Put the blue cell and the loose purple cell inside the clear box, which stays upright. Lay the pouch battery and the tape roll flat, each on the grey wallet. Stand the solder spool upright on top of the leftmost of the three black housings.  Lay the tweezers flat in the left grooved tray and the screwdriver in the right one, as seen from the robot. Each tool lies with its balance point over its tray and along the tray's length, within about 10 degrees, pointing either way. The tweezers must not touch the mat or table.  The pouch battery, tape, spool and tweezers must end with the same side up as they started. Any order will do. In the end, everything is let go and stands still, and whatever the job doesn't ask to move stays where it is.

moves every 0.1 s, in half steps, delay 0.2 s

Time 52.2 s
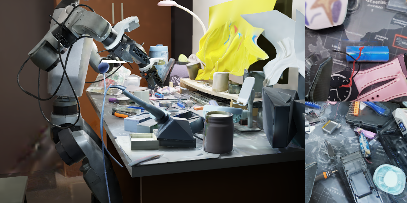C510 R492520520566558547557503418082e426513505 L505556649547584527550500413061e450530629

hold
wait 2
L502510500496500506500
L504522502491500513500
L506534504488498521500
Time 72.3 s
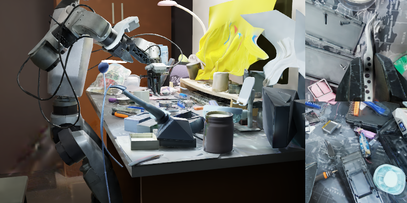C510 R492520520566558547557503418082e426513505 L504559618513594468407500463009e457507646

L544496526500404502492
L542500533500398504492
L539502537500398506492
L537502539500400506492
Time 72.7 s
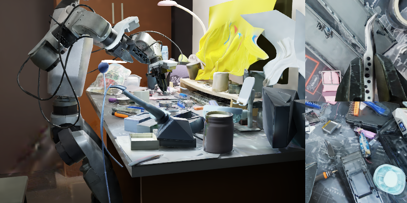C510 R492520520566558547557503418082e426513505 L512557620528593477436500423009e461510640

L527504540504416506492
L521502536504430506492
L514502531506450504492
L508504523506464504492
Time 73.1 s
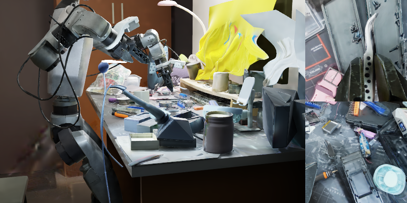C510 R492520520566558547557503418082e426513505 L520557623535593492485497401009e466513628

L505502516506482500492
L503498508506494498492
L504496504506502498492
L504496502506504498492
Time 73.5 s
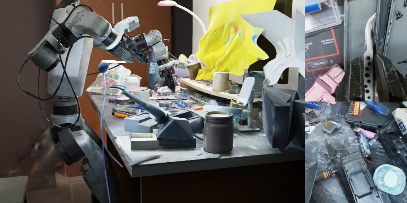C510 R492520520566558547557503418082e426513505 L521558625533594499506497400009e468512623

L502498500506504500492
L504496500506504498492
L502496500506504498492
L502496498
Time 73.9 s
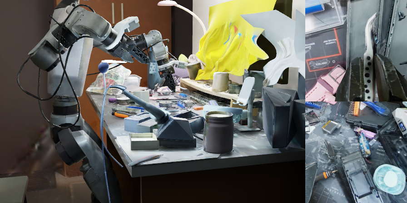C510 R492520520566558547557503418082e426513505 L521558626533594500507497400009e468512623

hold
hold
hold
hold
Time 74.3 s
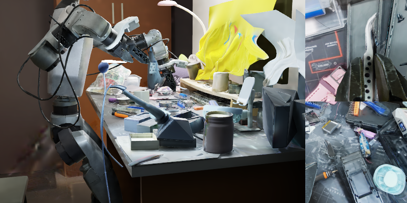C510 R492520520566558547557503418082e426513505 L521557626534594501505499400009e468512623

L506516502
L512530503
L516538503
L518534503500500496492
L512530501
